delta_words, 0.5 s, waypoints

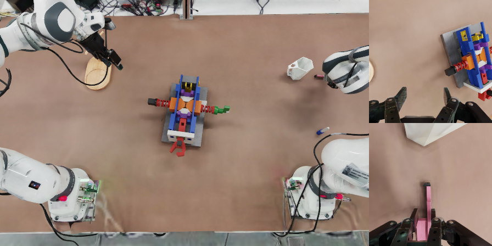R 756 1011 622, 6 93 37, 14 -38 91, 24. L -290 768 528, 33 94 -12, 82 -35 -46, 67. Camera 1039, 0 94 34, 100 0 0

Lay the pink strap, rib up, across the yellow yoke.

R down 12 away 11 ccw 1 open 1 L right 0 close 1
